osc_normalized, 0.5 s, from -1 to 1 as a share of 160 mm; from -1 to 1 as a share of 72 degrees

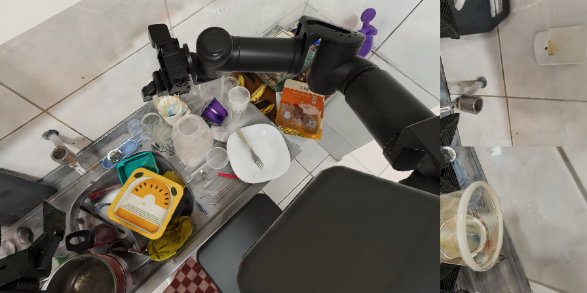R 586 -79 288, 39 10 -92, -32 -92 -23, 81. L 480 329 441, 92 -28 -26, -29 -96 1, 95. Camera 175 43 925, 24 -22 -95, -67 -75 0

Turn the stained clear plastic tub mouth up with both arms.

[-0.300, 0.498, 0.258, -0.014, 0.007, 0.309, -0.49, -0.139, -0.230, -0.099, -0.008, 0.091, -0.218, -0.55]
